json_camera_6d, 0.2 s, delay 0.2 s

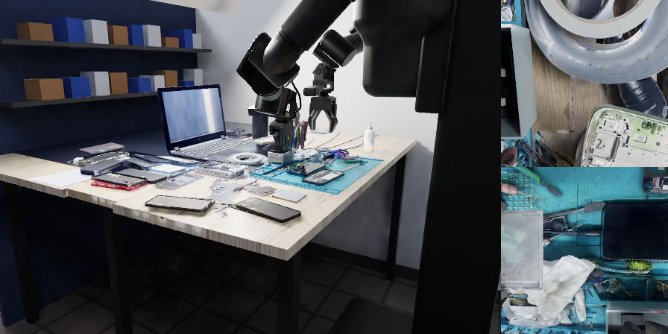R 267 -140 1426, 1 97 25, -84 -13 53, 63. L 114 -53 1389, 5 88 47, 55 -42 73, 18. Camera 352, 0 -97 -26
{"right": {"position": [0.267, -0.140, 1.426], "rotation": [-0.543, 0.216, -0.811, -0.840, -0.131, 0.527], "gripper": 0.063}, "left": {"position": [0.114, -0.053, 1.389], "rotation": [-0.837, -0.223, 0.501, 0.546, -0.420, 0.725], "gripper": 0.018}}

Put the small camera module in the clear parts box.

{"right": {"position": [0.267, -0.140, 1.427], "rotation": [-0.542, 0.215, -0.812, -0.840, -0.131, 0.526], "gripper": 0.059}, "left": {"position": [0.096, -0.082, 1.358], "rotation": [-0.881, -0.208, 0.424, 0.472, -0.420, 0.775], "gripper": 0.017}}
